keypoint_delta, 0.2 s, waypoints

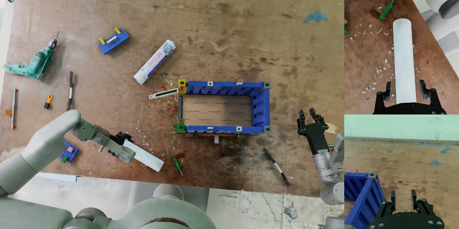R 441 892 107, -14 27 95, 99 2 14, 29. L -180 1068 -1, 43 87 -24, -49 0 -87, 54. Camera 1150, 0 99 12, 100 0 0

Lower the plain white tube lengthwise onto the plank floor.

R500500500495500499504500501 L507518497497497492504498498
